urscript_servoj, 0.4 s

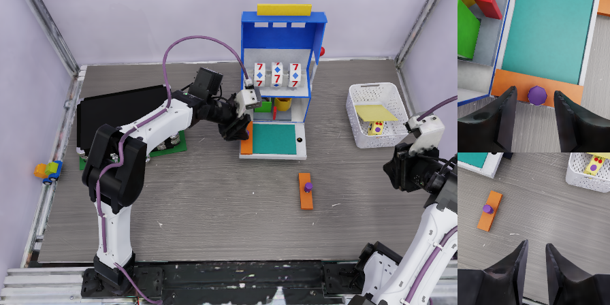R joints -38 44 58 -64 -41 -38, 197 -336 250, 79 22 -57, 27 -96 0, 19. L joints -29 116 88 -23 39 37, 388 -19 120, 12 -80 -59, -99 -16 1, 41. Camera -168 15 970, 49 1 -87, -1 -100 -2
servoj([-0.6696, 0.7699, 1.0169, -1.1092, -0.7217, -0.6584]) # right
rq_move(200) # right
servoj([-0.5112, 2.0185, 1.5276, -0.3928, 0.6863, 0.6472]) # left
rq_move(138) # left

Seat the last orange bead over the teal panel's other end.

rq_move(199) # right
servoj([-0.5101, 1.9990, 1.5311, -0.4062, 0.6786, 0.6421]) # left
rq_move(135) # left
